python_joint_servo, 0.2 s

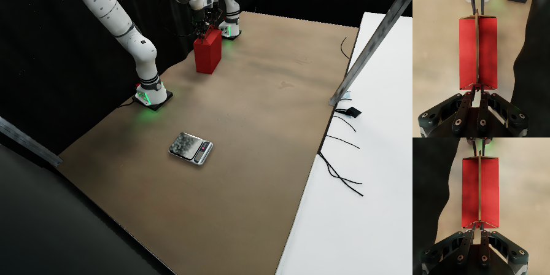R joints 73 -23 3 -149 8 134 -32, 94 -101 260, -3 15 -99, 98 21 0, 18. L joints -74 -27 -10 -154 -5 136 -2, 51 110 259, 3 -15 -99, -98 -21 0, 19. Camera 811 -1087 771, -37 48 -80, 84 54 -6
right.servo_j([1.268, -0.395, 0.049, -2.598, 0.134, 2.342, -0.565])
right.gripper.move(0.018)
left.servo_j([-1.296, -0.476, -0.182, -2.687, -0.083, 2.374, -0.042])
left.gripper.move(0.019)

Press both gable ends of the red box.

right.servo_j([1.266, -0.411, 0.046, -2.599, 0.131, 2.325, -0.567])
left.servo_j([-1.294, -0.499, -0.185, -2.689, -0.080, 2.344, -0.044])
left.gripper.move(0.018)
